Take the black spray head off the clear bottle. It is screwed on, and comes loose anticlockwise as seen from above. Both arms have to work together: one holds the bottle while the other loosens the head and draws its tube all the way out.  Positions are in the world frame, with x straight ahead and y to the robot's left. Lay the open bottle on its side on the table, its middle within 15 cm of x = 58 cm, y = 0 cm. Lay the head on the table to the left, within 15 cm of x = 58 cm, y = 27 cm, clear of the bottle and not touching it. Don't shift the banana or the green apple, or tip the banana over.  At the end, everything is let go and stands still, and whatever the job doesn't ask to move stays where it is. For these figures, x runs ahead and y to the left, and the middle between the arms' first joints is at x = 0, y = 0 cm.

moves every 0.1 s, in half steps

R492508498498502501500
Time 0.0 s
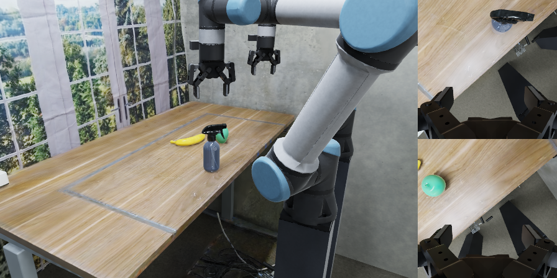C521 R559557600498600502594501533085 L500557493500600503595499531085

R467530493490506507500
R432562480480514513500
R391600462466524520500
R355638437453534526500
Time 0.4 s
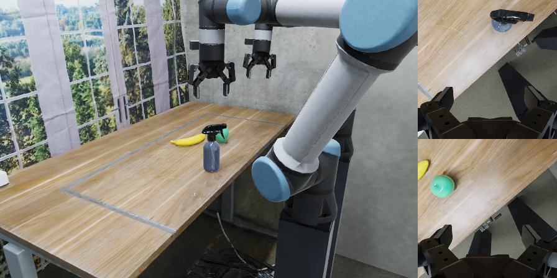C521 R552563598493600496596508528085 L500557493500600503595500531085

R329668409438542529500
R362638419448534523500
R357648393437540520500
R361654366426544518500
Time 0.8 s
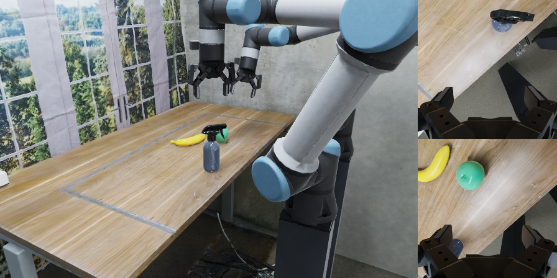C521 R533581588479595475597524508085 L500557493500600503595500531085

R361664333412550513500
R394630359427540510500
R407622341421542504500
R425610329415542499500
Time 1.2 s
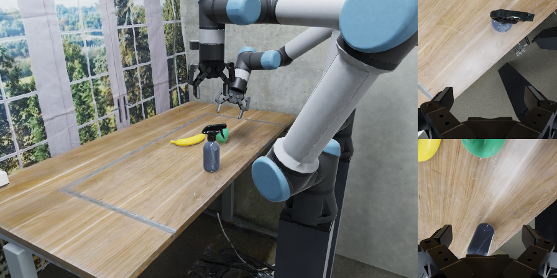C521 R518597571467581451595527482085 L500557493500600503595500531085

R438602316409542493500
R453588313407540490500
R472570327412534486500
R487550353425528485500
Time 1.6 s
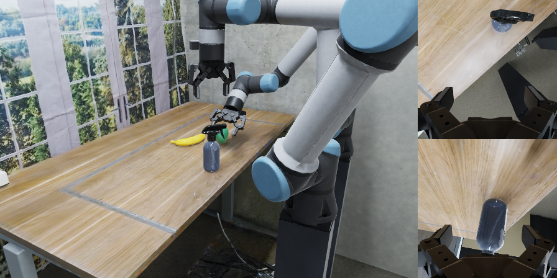C521 R511608550459560431590514459085 L500557493500600503595500531085

R499534390443520487500
R503522428463512491500
R505512456477506494500
R505508475488504496500
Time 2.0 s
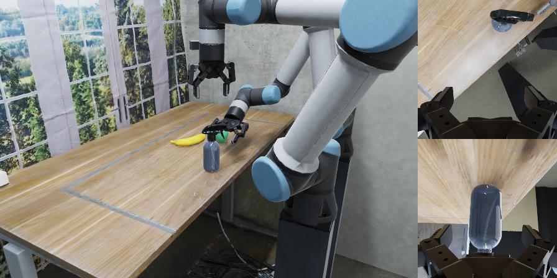C521 R511611540457548424587502452085 L500557493500600503595500531085

R504506485493502497500
R506504491
R506504494
R504504495
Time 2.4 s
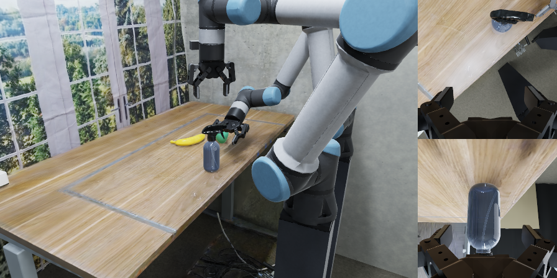C521 R511612539456547423587501451085 L500557493500600503595500531085

R503502498
hold
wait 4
R494504494 L500504507500510500500
R488506489 L500510514500522500500
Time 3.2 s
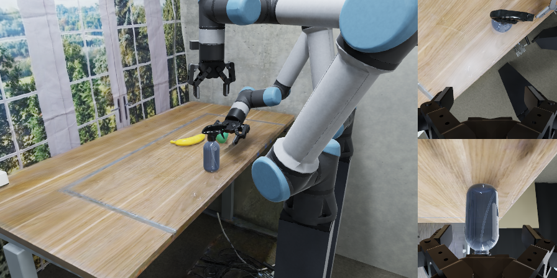C521 R511612538457547423587500451085 L500557493499600503595500530085

R482512483 L500516522500534500500
R477516477 L502520528498544501500
R472518473 L502526532498552501500
R471520471 L502528535498556501500
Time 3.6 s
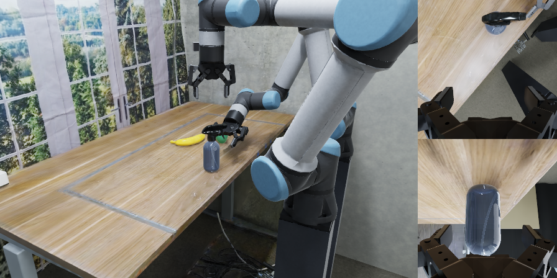C521 R509614536457547423587500451085 L500559496499600503599500514085

R476514478 L502522528498544501500
R476516475 L502524528497546499500
R476516475 L503524529497548499500
R476520471 L502528532497554499500
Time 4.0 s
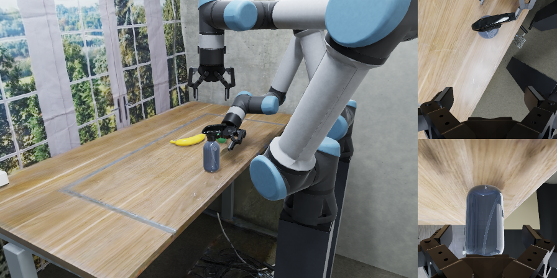C521 R506616533457547423587500451085 L500561499500600503600500494085

R473522467 L502530535498558501500
R478516474 L502524528500546500500
R480518473 L502524528500548500500
R480518473 L503524529500548500500
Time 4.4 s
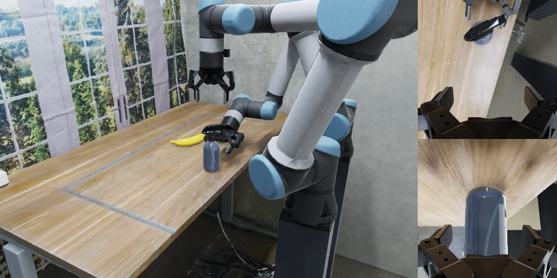C521 R504618529457547423587500451085 L500564503500600503596501473085

R483514478 L501520523499538498500
R483516475 L503522527497542499500
R482518473 L503524529497546499500
R482518473 L502528532498552501500
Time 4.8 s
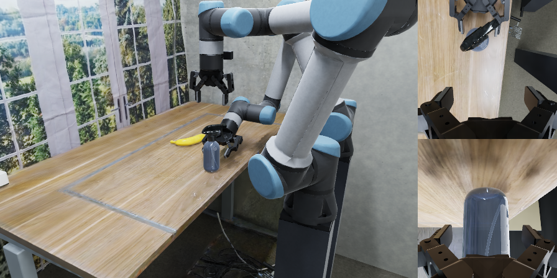C521 R502620526457547423587500451085 L500566507500600502590501456085

R481520472 L503530537498558501500
R483516475 L503532537498560501500
R486514478 L501532538498562501500
R489510483 L503530537498562501500
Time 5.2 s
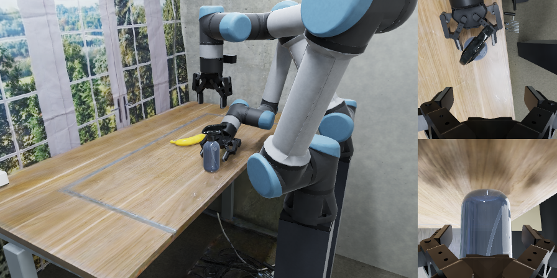C521 R500622523457547423587500451085 L500569511500600502577501436085

R491508489 L503530537497560499500
R493506493 L503524529497548499500
R495504496 L502524528497544499500
R496502498 L502522525498542501500
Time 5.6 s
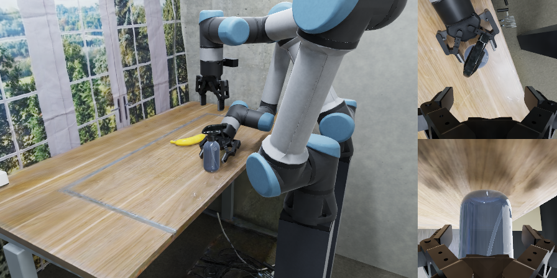C521 R500623522457547423587500451085 L500572515501600501561500421085

L501520523500540500500
R497500499500498500460 L501520523500538500500
R497500499500498500460 L500520522500536500500
R497502499500500500460 L502518521498534501500
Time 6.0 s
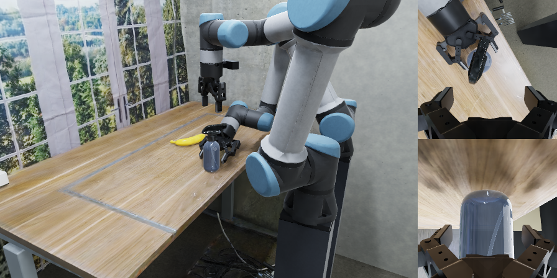C521 R500623522457547423587500451078 L500574518500600501547501412085

L502518518497530499500
R500500500500500500460 L502514513497524499500
R500500500500500500460 L502514513497522499500
R500500500500500500460 L501512512500520500500
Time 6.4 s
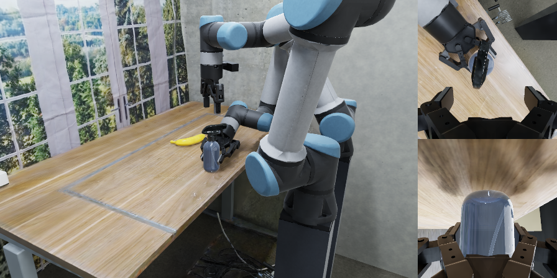C521 R499623522457547423587500451059 L500575520500600500537500407085

R500500500500500500460 L501510512500520500500
L501510512500518500500
L501510512500518500500
L501510509500516500500
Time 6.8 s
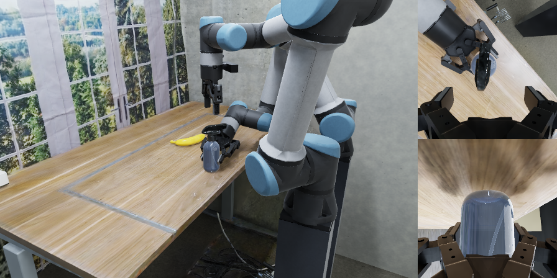C521 R499623522457547423587500451059 L500576521500600501530501405085

L501510509498514501500
L502510506498510501500
L502508506497510499500
L501508504499510498500
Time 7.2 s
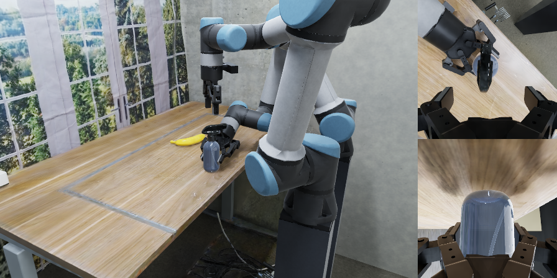C521 R499623522457547423587500451059 L500577522500600500525500403085

L501508504499510498500
L502508506500512500500
L500508507500512500500
L500506507500512500500
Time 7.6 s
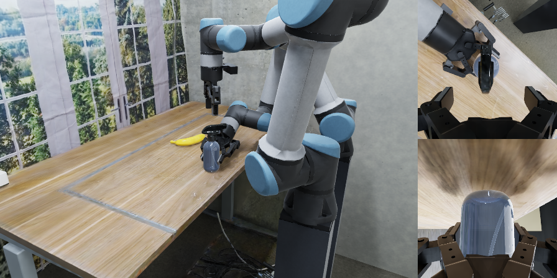C521 R499623522457547423587500451059 L500577523500600500521500402085

L502508506500510500500
L501508504498510501500
L502508506498510501500
L501508504497510499500
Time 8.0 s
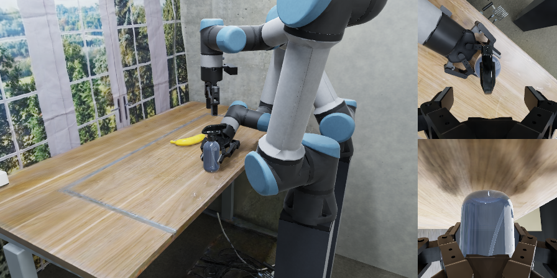C521 R499623522457547423587500451059 L500578524500600500517500401085

L501506504499508498500
L501506502
L501504502
hold
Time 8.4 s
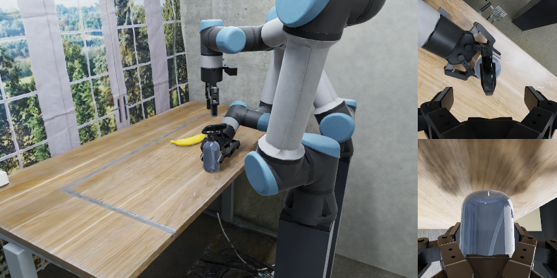C521 R499623522457547423587500451059 L501579524500600500514500401085

hold
hold
hold
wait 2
L497508499500498500475
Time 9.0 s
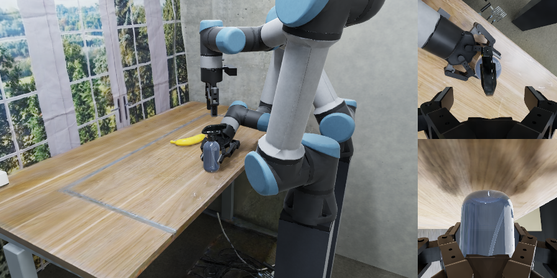C521 R499623522457547423587500451059 L501579524501600500514500401085

L497516499498496501475
L497528499498496501475
L499536498498494501490
L499544498498494501485
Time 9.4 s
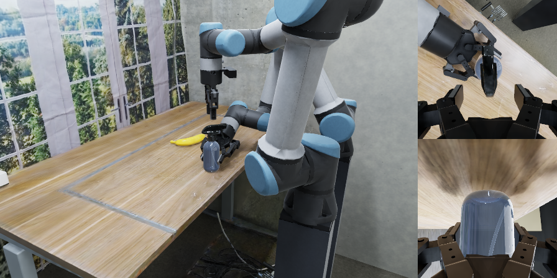C521 R499623522457547423587500451059 L500581524500600500516500401061

L499548498500494500500
L500538500
L500538500
L499540498500496500500
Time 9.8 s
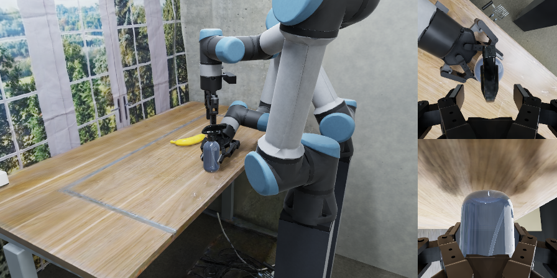C521 R499623522457547423587500451059 L500586525500600500517500402060

L499532498
L501536497
L501540497
L501532497
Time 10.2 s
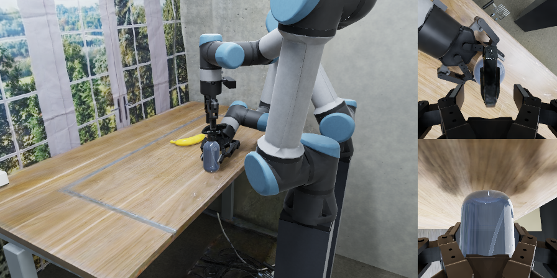C521 R499623522457547423587500451059 L500590525500600500518500402060

L501536497
L501536497
L501538497
L501538497
